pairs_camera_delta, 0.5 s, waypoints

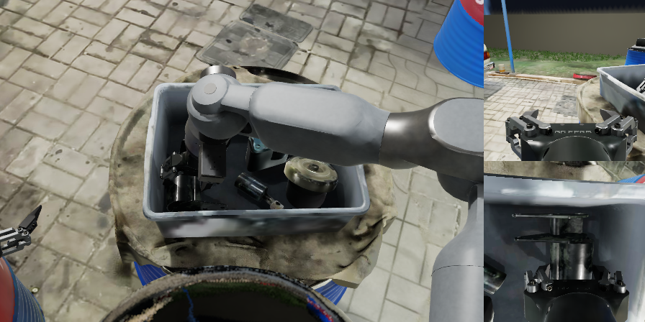R -116 55 964, -30 47 83, -95 -10 -28, 70. L -382 62 795, 22 -59 78, 97 22 -11, 102. Camera 848, 5 -58 -81

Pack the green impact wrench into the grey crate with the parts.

R: position x=+0 y=+3 z=+0 rotation rx=-0.3 ry=+0.4 rz=+0.4 grip=+15
